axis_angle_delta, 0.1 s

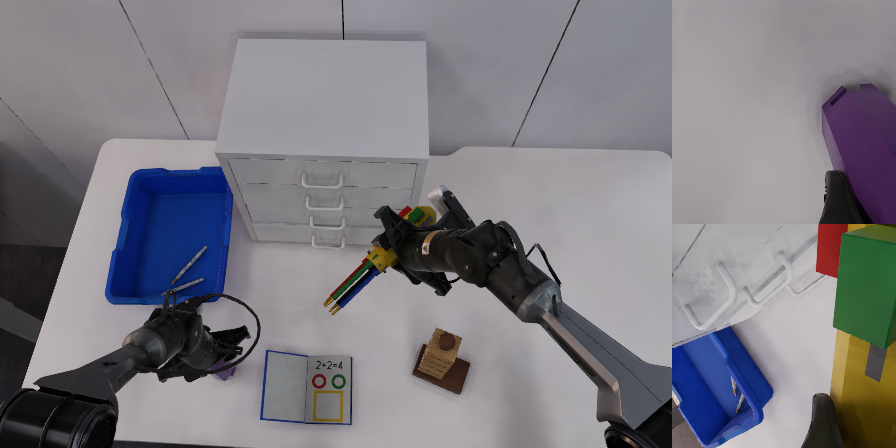R 340 -47 268, 37 45 -81, -54 -60 -58, 44. L 199 270 80, 0 0 -100, 48 -88 0, 44. Camera 1 7 1014, 46 4 -89, 2 -100 -4

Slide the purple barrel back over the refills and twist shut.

right position: 0.0 0.0 0.0; rotation: -0.79 -0.03 -0.61 0.1; gripper: 0.0
left position: 0.0 0.0 0.0; gripper: 0.0
